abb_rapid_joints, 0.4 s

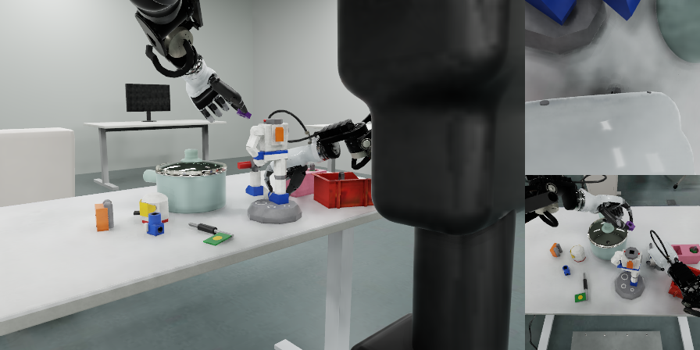R joints 52 -20 0 75 -119 -8 -41, 487 -138 20, 21 40 -89, 90 29 33, 33, tips -67 130 181, -67 178 195, -65 125 142, -84 131 131, -103 137 119. L joints -87 18 0 -52 38 -24 -1, 487 -30 231, -39 -82 -43, 92 -39 -10, 26, tips 38 113 195, 42 173 210, 45 124 155, 66 127 146, 87 134 139. Camera -271 556 254, 75 -64 -18, -65 -76 0
T_ROB_R: MoveAbsJ [52.5,-20.2,0.0,75.1,-119.0,-8.2,-40.8], vmax, fine, tool0;
T_ROB_R: g_MoveTo 33.1;
T_ROB_R: Set_thumb [-67.5,130.1,180.7];
T_ROB_R: Set_index [-66.6,177.7,195.3];
T_ROB_R: Set_middle [-65.3,125.0,142.5];
T_ROB_R: Set_ring [-83.8,131.0,130.5];
T_ROB_R: Set_little [-102.5,137.3,119.5];
T_ROB_L: MoveAbsJ [-87.1,18.4,0.2,-52.3,37.7,-23.8,-0.6], vmax, fine, tool0;
T_ROB_L: g_MoveTo 26.4;
T_ROB_L: Set_thumb [38.1,112.8,194.9];
T_ROB_L: Set_index [41.5,173.0,209.5];
T_ROB_L: Set_middle [45.5,124.3,154.6];
T_ROB_L: Set_ring [66.3,127.3,145.7];
T_ROB_L: Set_little [86.9,134.1,139.3];

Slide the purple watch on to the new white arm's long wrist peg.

T_ROB_R: MoveAbsJ [50.5,-19.8,3.3,74.4,-121.5,-6.8,-39.6], vmax, fine, tool0;
T_ROB_R: g_MoveTo 0.0;
T_ROB_R: Set_thumb [-67.0,133.6,179.0];
T_ROB_R: Set_index [-67.3,173.4,195.1];
T_ROB_L: g_MoveTo 0.0;
T_ROB_L: Set_thumb [38.1,112.7,195.0];
